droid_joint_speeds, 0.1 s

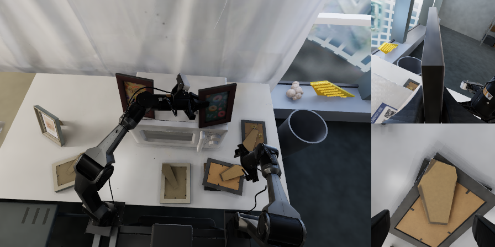R joints -8 82 -48 9 62 56, 229 -290 124, 2 13 -99, -93 -37 -6, 87. L joints -23 111 -108 -69 51 57, 390 -92 381, 22 -94 -24, -91 -29 31, 13. Camera 4 -38 992, 43 1 -90, 7 -100 2

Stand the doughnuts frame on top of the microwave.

[0.00, 0.00, 0.00, 0.00, 0.00, 0.00, 0.12, -0.01, -0.01, -0.01, 0.05, -0.01, -0.05, 0.48]
